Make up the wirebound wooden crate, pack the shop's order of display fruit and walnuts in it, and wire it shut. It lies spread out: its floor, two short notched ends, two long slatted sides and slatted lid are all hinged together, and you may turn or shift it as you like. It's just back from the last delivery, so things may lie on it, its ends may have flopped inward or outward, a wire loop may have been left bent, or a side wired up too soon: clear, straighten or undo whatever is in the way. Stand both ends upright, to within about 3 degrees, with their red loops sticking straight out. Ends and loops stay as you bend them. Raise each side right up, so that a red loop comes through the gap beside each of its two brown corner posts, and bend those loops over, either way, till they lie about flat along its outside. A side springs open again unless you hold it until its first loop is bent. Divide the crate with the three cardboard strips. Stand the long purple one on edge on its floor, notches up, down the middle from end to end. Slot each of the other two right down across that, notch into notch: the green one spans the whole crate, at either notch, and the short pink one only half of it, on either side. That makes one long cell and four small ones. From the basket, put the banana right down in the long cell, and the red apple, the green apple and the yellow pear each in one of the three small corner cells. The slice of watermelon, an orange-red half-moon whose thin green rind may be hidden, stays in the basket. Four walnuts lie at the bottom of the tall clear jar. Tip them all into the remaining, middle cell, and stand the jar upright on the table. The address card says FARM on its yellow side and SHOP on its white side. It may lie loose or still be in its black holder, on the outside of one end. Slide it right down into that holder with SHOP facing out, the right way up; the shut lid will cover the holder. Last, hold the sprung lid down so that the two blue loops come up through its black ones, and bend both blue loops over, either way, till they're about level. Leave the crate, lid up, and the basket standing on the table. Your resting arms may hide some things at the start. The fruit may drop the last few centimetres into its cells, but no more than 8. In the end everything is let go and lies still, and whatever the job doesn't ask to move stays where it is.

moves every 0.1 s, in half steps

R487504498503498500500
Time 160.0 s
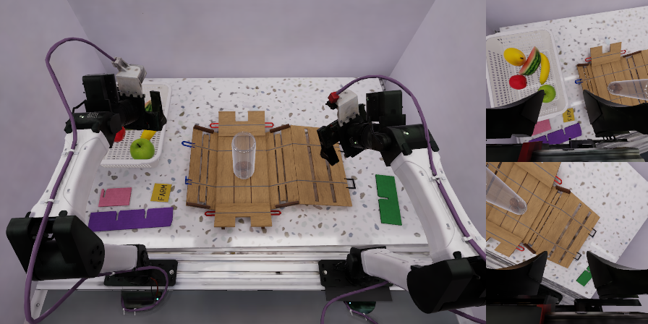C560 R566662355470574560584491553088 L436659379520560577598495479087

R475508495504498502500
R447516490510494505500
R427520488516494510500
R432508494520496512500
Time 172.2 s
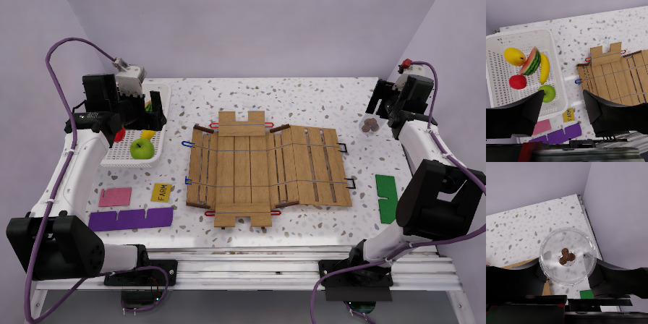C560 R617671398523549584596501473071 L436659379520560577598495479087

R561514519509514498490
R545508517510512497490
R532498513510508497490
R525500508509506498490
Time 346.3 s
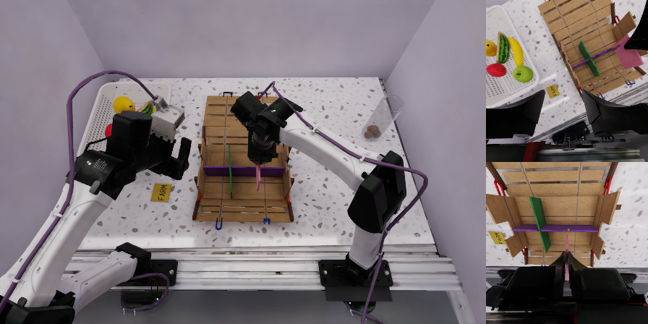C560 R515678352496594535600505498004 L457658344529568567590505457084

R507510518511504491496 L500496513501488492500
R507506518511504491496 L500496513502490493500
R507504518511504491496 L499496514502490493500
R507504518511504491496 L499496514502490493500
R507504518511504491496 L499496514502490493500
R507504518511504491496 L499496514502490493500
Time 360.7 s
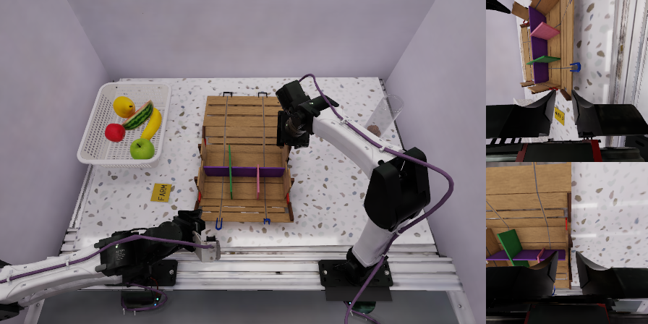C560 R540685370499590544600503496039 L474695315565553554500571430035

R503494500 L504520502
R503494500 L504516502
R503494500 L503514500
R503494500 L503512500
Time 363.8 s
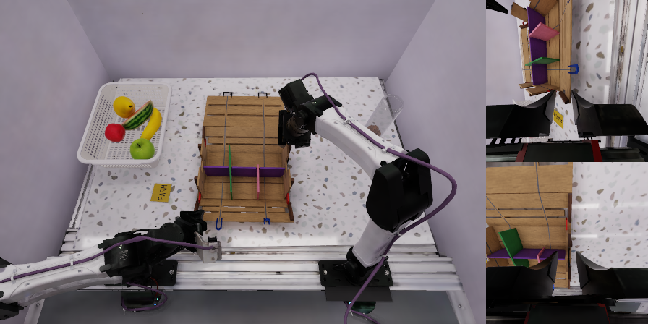C560 R540684370497590544600505498039 L475696315566552554501572430035

R502518509 L499508498
R503528513 L499508498
R503526513 L499508498
R502528514 L499508498
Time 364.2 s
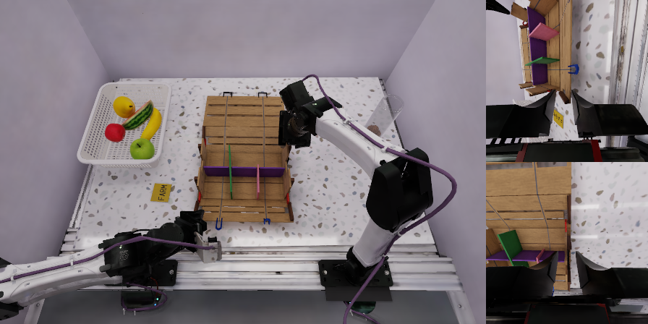C560 R541685371497589545600505497039 L475696315566552554501572431035

R499530514497500497500 L499508496
R498536513496500495500 L497508497
R499540511495500494500 L499508498
R498544510494500490484 L499508498
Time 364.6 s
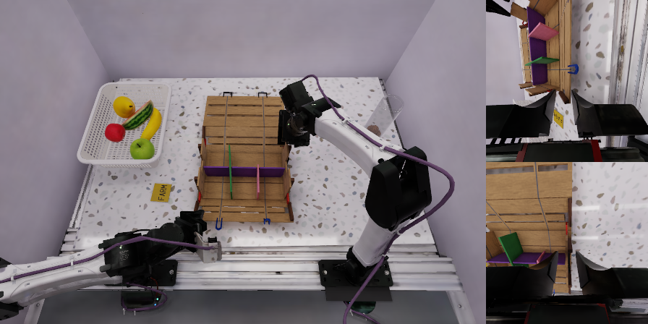C560 R540687373496589546600506497038 L475697315566552554500572431035

R498544510494500487484 L500506497
R499538508495500488488 L500506497
R498530507497500490500 L499506498
R498522507498500491500 L499504498
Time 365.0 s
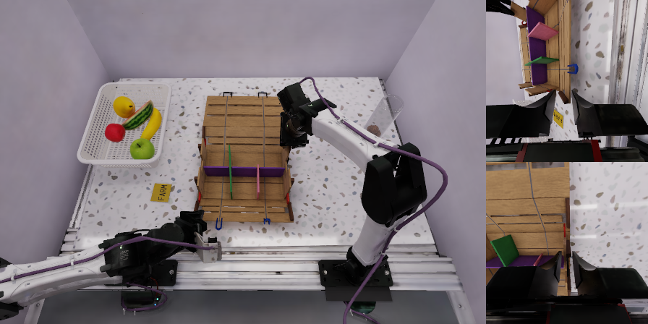C560 R541690374499589545600503496024 L475697315566552554500572431035

R497518505498498491500 L499504498
R495518504496498493500 L500504497
R495520504498498494500 L500504497
R494520502498498494500 L500504497
R494518502498498494500 L499504498
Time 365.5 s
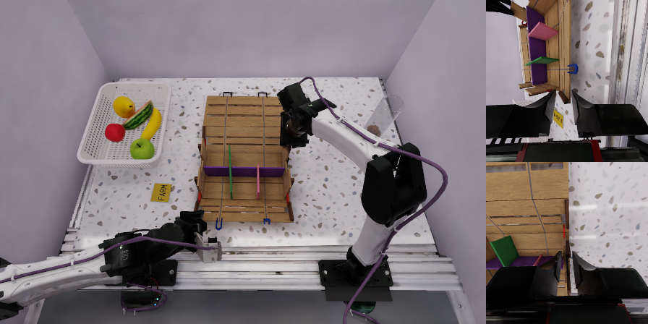C560 R541690374500589545600502496024 L475697315566552554500572431035

R494520502495498494500 L499504498
R494520502495498494500 L499504498
R494520502495498494500 L500504497
R494518502495498494500 L499504498
R494518502498498494500 L499504498
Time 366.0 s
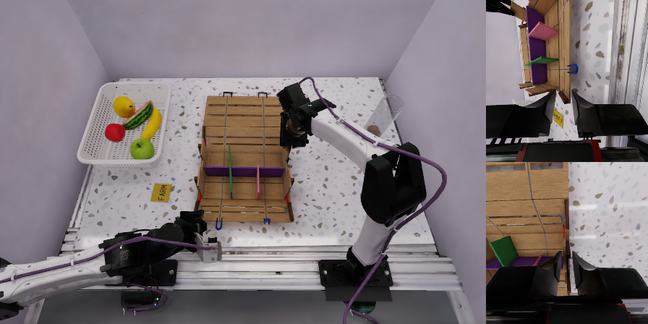C560 R541690374500589545600502496024 L475697315566552554500572431035

R494516502498498494500 L499504498
R494516502498498494500 L500504497
R494516502496498495500 L499504498
R494516502496498495500 L499504498
R494516502496498495500 L499504498
R494516502496498495500 L499504498
R494516502496498495500 L499504498
R494514502498498494500 L499504498
R494508502 L499504498
R497498503 L499504498
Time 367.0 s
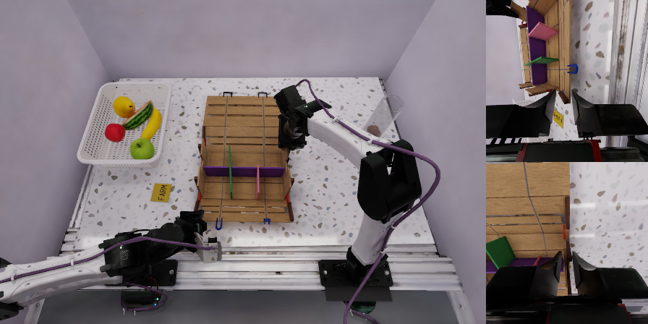C560 R541693374502590543600500496024 L475697315566552554500572431035

R500492503 L499504498
R501492504 L499504498
R500494503 L499504498
R500492503
R500492503
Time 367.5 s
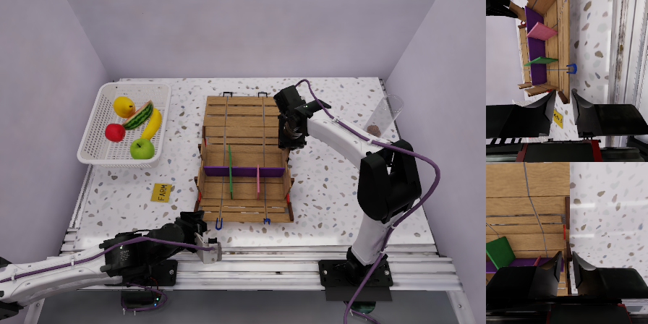C560 R541693374502590543600500496024 L475697315566553554499572430035

R500494503
R500492503
R498492504502500499476
R498492504502500499476
R495494504501498502484
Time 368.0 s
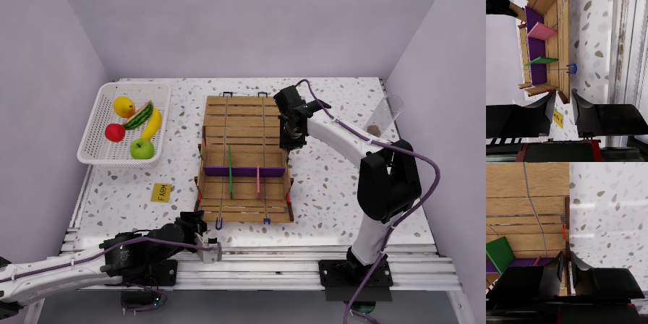C560 R541693374502590543600499496016 L475697315565553554500572431035

R495494504502498499484
R495492504502498499484
R495492504
R495494504
R494492502
R495494504
R495492504
R495494504503500500524
R495494504503500500524
R495494504503500500522
R495494504
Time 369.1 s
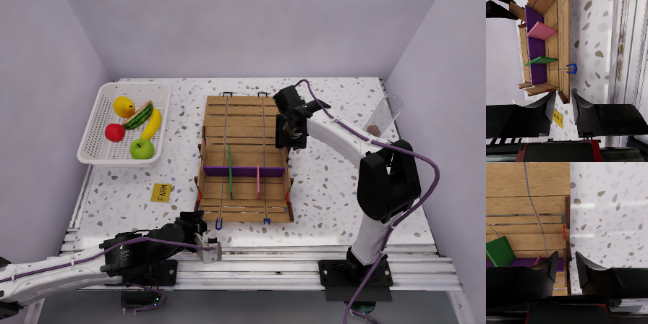C560 R540693374502590543600499496039 L475697315565553554500572431035

R495492504
R495494504
R498494504
R500492503
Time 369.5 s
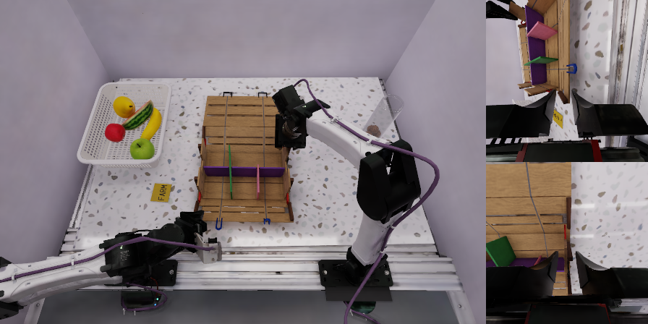C560 R540692374502590544600499497039 L475697315565553554500572431035

R500490503
R500480503
R501470502
R500458494
R504452486497498497500
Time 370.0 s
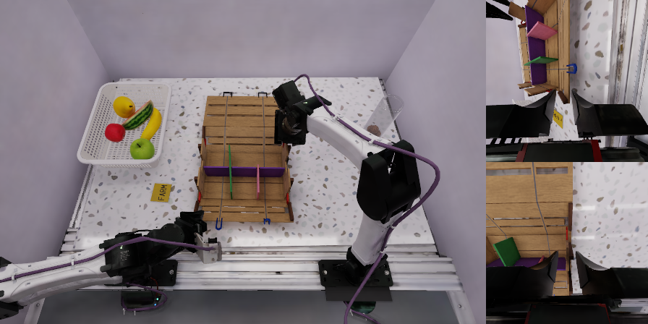C560 R539688376501589546600500497039 L475697315565553554500572431035

R502454459502494493500
R500458435507490489500
R498464408514486486500
R500466395520484486500
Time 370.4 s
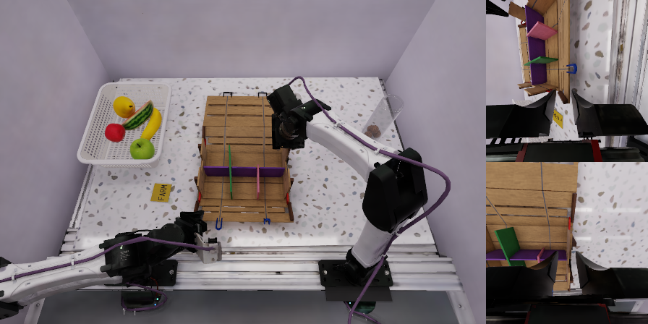C560 R537685367502588548600496503039 L475697315565553554500572431035

R503472401525486487500
R502478412529488488461
R499482418532488491461
R497486419533488493473
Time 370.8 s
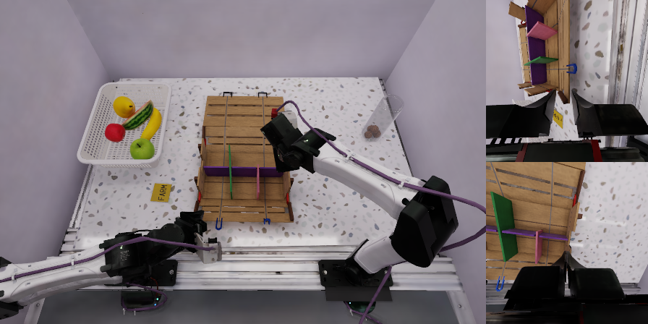C560 R535682351502582558598488514000 L475697315565553554500572431035

R501486442527494498500
R502484446527498501500
R503486453525500502500
R505494446524500501500
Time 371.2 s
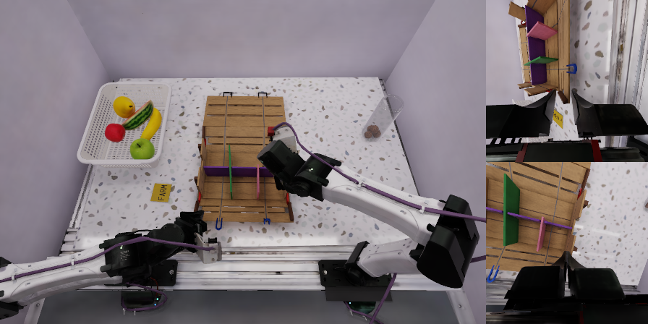C560 R533681341498575566597484520000 L475697315565553554500572431035

R503492448523498502500
R507492468518502503500
R512494477515506503500
R513496481515506503500
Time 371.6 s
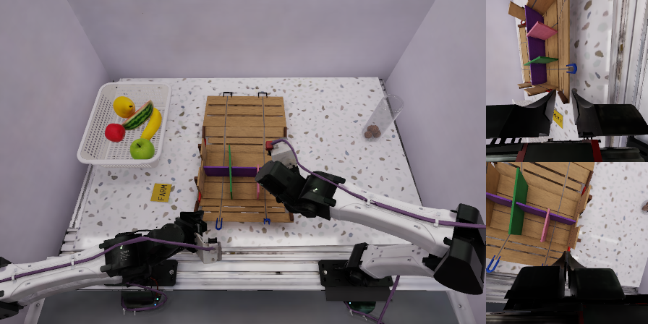C560 R532680334495569572596483523000 L475697315565553554500572430035

R512500480513504502500
R512500480513504502500
R510498484511504504500
R510498484510504502500
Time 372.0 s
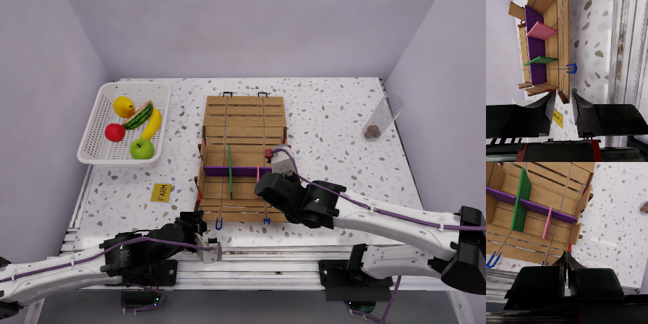C560 R531680331494566575595482524000 L475697315565553554500572430035

R512500487508504504500
R514500491507506502500
R516502491507506502500
R516502494506506500500
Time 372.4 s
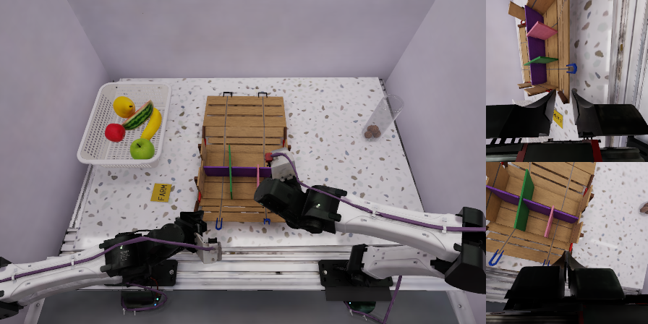C560 R531679329493564576595482524000 L475697315565553554500572430035

R516504494503506500500
R517504499503506500500
R517504499503506500500
R517504499
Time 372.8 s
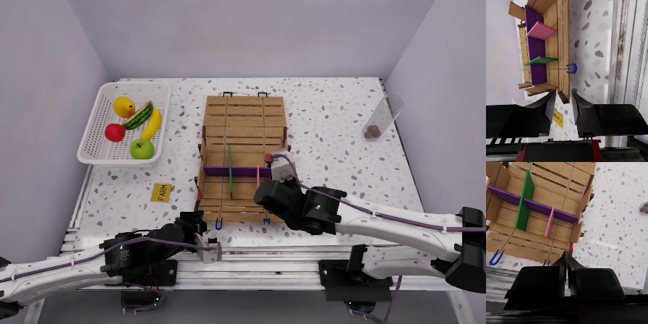C560 R531679329493564576596483524000 L475697315565553554500572430035

R517504499
R517504499
R517504499
R514504498
R513504500
